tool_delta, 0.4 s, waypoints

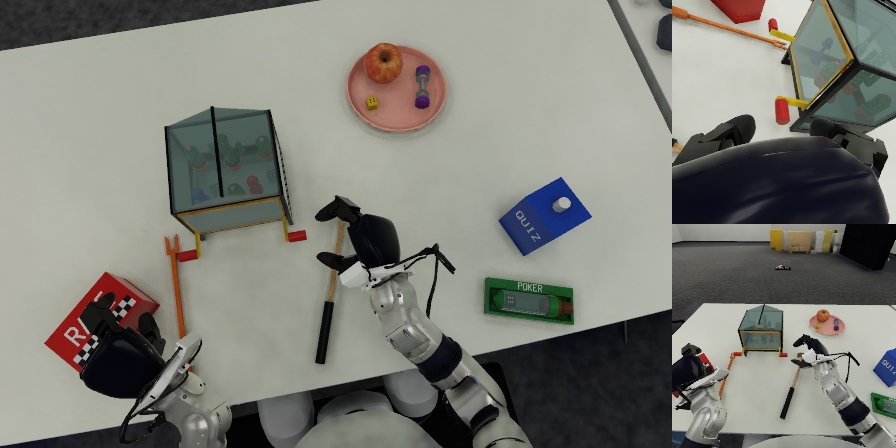R -24 654 186, -86 49 15, -7 -41 91, 48, tips -21 55 132, -23 111 126, -47 35 52. L -304 629 69, -28 56 78, -53 -77 36, 48, tips 22 55 133, 20 109 132, 49 36 55. Camera 755, 0 95 30, 100 0 0

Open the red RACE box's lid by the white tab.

R492502512500496498496t500499500i500500500 L535464488487528511496t500499500i500500500
